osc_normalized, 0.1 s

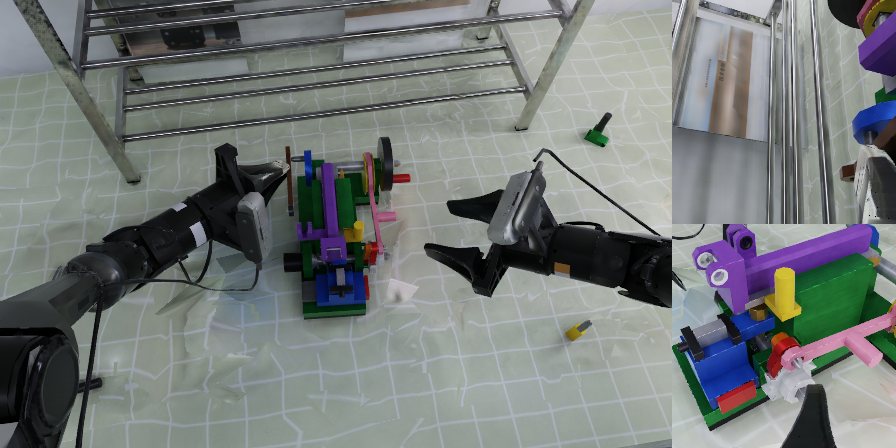R 367 -117 119, 54 72 -42, 81 -59 2, 60. L 485 81 111, 58 -79 -21, -35 0 -94, 7. Camera 92 59 676, 47 -7 -88, -14 -99 0

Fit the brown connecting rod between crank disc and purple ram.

[0.000, 0.000, 0.000, 0.000, 0.000, 0.000, -0.19, -0.001, -0.002, -0.002, -0.001, 0.000, 0.009, 1.00]
